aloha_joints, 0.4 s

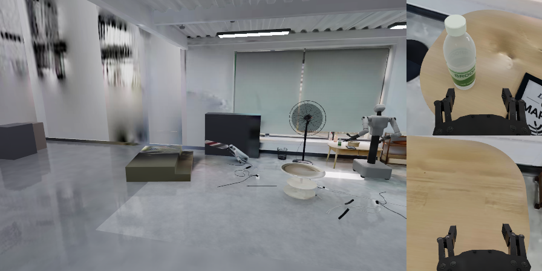R joints -29 13 -4 -97 7 14 3, 349 -226 119, 78 12 -62, 16 -99 2, 72. L joints 47 10 -12 -99 -25 -5 9, 250 420 144, 79 34 -52, 39 -92 0, 72. Camera -4762 2376 1261, 95 21 -22, 22 -98 0
[0.823, 0.175, -0.206, -1.734, -0.433, -0.095, 0.151, 1.00, -0.512, 0.225, -0.076, -1.686, 0.117, 0.236, 0.047, 1.00]

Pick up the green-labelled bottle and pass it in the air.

[0.807, 0.173, -0.235, -1.722, -0.454, -0.092, 0.169, 1.00, -0.512, 0.225, -0.076, -1.686, 0.117, 0.236, 0.047, 1.00]
